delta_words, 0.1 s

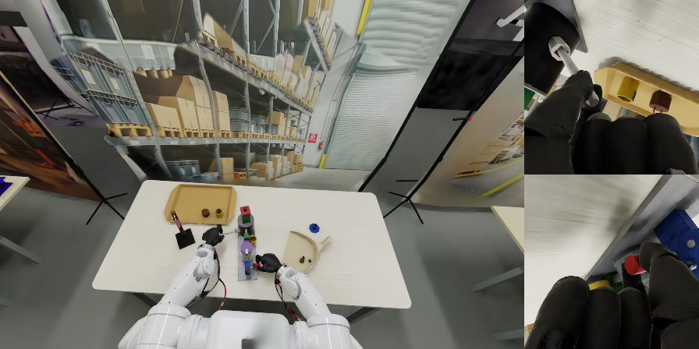R 10 1211 437, -89 46 -7, 8 -1 -100, 14, tips 18 -125 199, 17 -149 193, -3 -123 128, 10 -123 116, 29 -121 107. L -173 1143 576, 70 55 47, -56 0 83, 5, tips 10 140 212, 1 148 197, -14 122 126, 0 125 114, 14 123 106. Camera 1255, 2 75 66, 100 -3 0

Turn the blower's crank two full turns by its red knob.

R up 14 away 8 tipaway 0 close 3 L right 0 tipaway 0 close 5t500500500i500500500
